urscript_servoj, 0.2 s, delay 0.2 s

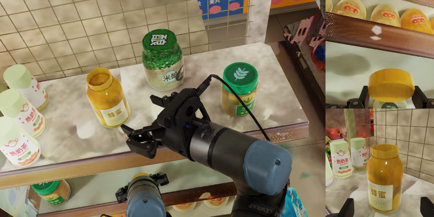R joints -26 -76 -141 20 73 5, 404 92 375, 68 69 -25, 71 -71 0, 88. L joints -93 -96 -157 20 101 165, 390 142 69, 58 16 -80, -26 97 0, 60. Camera -4 7 908, 61 5 -79, -9 -99 -13
servoj([-0.4512, -1.3247, -2.4571, 0.3545, 1.2693, 0.0928]) # right
rq_move(0) # right
servoj([-1.6305, -1.6728, -2.7367, 0.3407, 1.7568, 2.8813]) # left
rq_move(79) # left

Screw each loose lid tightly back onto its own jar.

servoj([-1.6812, -1.1338, -2.7337, -0.2131, 1.7965, 2.8256]) # left
rq_move(114) # left
